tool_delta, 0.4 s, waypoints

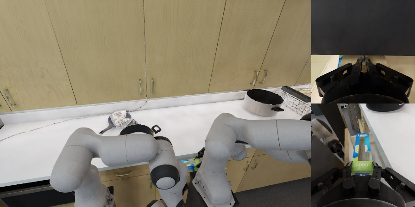R 276 893 690, -72 69 -7, 0 10 100, 49. L 192 1006 583, 75 -4 66, 3 100 3, 8. Camera 889, 0 53 85, 100 0 0

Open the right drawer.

R463515501485503513460 L519497494496500500492
